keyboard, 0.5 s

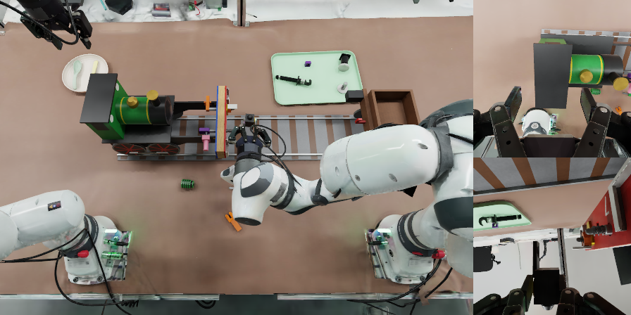R 34 826 434, 4 27 96, -100 -6 6, 31. L -432 582 535, 0 100 0, 100 0 3, 70. Camera 1039, -1 94 35, 100 1 0

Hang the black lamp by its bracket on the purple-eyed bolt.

R> a30 f5 s6 q1 x31
